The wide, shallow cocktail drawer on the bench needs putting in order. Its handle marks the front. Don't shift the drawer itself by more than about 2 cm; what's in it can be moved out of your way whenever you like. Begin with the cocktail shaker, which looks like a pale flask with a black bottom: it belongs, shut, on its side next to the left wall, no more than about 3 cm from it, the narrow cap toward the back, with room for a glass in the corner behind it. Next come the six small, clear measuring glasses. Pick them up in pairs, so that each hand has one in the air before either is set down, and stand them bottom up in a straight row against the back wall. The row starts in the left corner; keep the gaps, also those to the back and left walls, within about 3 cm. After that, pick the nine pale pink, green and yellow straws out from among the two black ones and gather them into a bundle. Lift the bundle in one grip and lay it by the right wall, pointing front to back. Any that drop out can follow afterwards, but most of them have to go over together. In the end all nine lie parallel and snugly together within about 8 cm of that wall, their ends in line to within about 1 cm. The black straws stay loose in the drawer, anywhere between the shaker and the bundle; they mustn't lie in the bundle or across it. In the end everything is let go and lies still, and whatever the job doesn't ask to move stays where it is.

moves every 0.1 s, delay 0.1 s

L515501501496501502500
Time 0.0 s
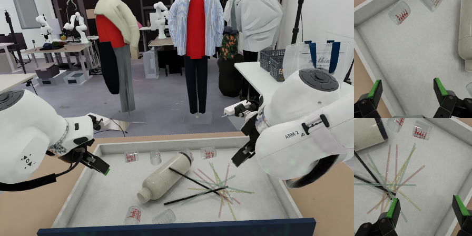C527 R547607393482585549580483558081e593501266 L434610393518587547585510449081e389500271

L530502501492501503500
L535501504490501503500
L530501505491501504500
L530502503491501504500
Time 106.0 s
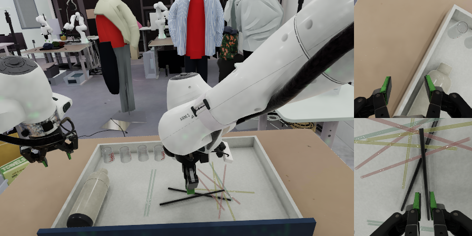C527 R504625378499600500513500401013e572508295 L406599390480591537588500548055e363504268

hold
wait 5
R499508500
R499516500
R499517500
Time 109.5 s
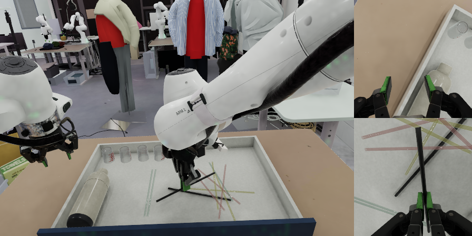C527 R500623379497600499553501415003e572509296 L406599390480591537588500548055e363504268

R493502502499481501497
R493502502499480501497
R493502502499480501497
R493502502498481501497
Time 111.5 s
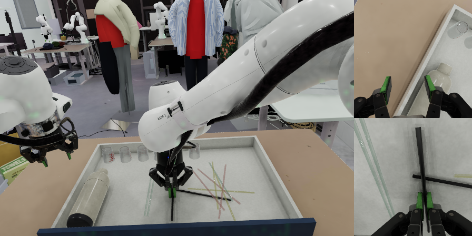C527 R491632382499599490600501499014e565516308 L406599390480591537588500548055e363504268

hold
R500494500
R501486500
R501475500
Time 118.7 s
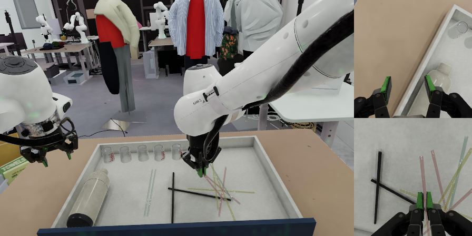C527 R515623396500600499593500537004e574511304 L406599390480591537588500548055e363504268

hold
hold
hold
hold
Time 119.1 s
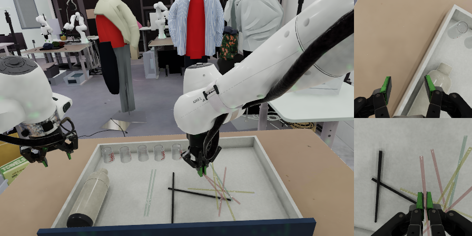C527 R515624396500600499593500537004e574511304 L406599390480591537588500548055e363504268

hold
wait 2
R485500501500503500496
R470501502501507500496
R463502503501508500496
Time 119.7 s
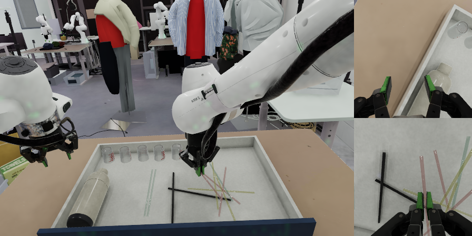C527 R509624396499600499595501533004e573512305 L406599390480591537588500548055e363504268

R467503504502508500496
R469501505502509500496
R468501503502508499496
R466502502501508499496
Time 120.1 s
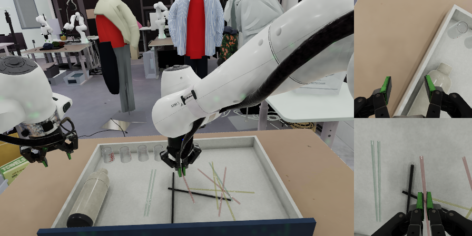C527 R494625397499600502598501521004e567517309 L406599390480591537588500548055e363504268

R467502505501509499496
R468501505502508499496
R467501504502508499496
R470501503502508499496
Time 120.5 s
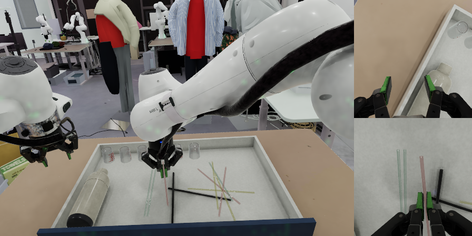C527 R480625398499600503600501509004e560522313 L406599390480591537588500548055e363504268

R474501504501507499496
R481501503501505499496
R487504503501504500496
R491507503501503499496
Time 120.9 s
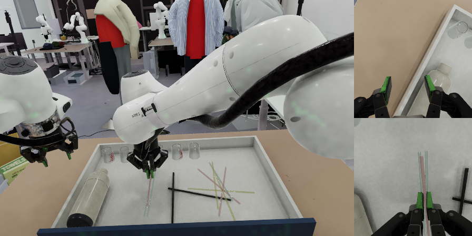C527 R472626399499600504600501501004e554527315 L406599390480591537588500548055e363504268

R491509502
R493505502501501499496
R498504501
R501504501
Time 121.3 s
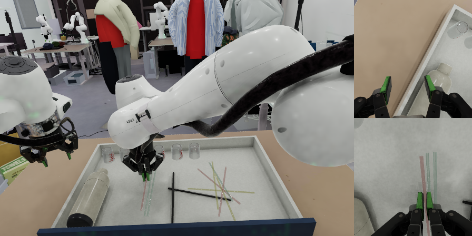C527 R469629399500600504600500500004e552530316 L406599390480591537588500548055e363504268

R501508501
R500507501
R500506501
R500504501
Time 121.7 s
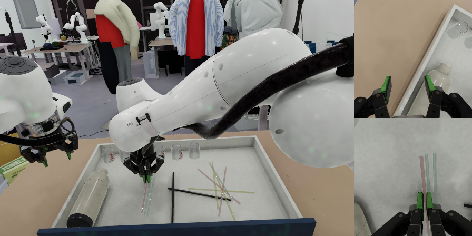C527 R469631399500600504600500500004e552530317 L406599390480591537588500548055e363504268

R500503501501501500514
R501502501501501500510
R501500500501500500509
hold
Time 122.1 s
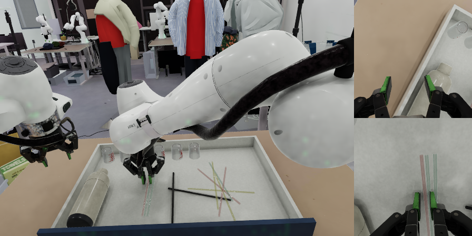C527 R469632399500600504600500499013e552531317 L406599390480591537588500548055e363504268

hold
hold
hold
hold
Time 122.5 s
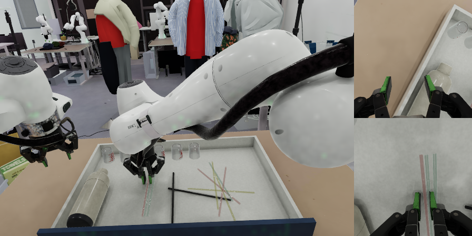C527 R469632399500600505600500500013e552530316 L406599390480591537588500548055e363504268

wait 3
R500489500
R501478501
R517479501499502500500
R531490501498504500500
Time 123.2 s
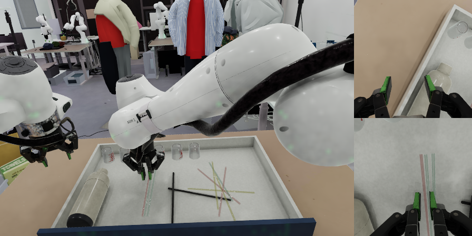C527 R471625400500600505600500498013e554527315 L406599390480591537588500548055e363504268

R533500502499503500500
R529500502499503501500
R530498499499503500500
R537499502499504501500
